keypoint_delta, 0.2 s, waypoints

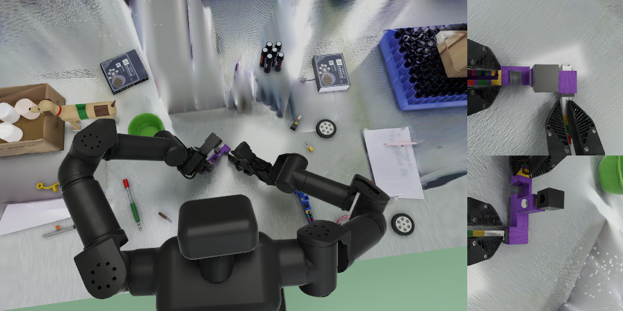R -8 1192 373, -54 69 48, 67 0 74, 14. L -115 1193 327, 17 97 20, 74 1 -67, 20. Camera 1224, -1 96 30, 100 1 0

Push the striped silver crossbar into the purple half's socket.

R497499502510500511491499491 L498501501487499513517499486
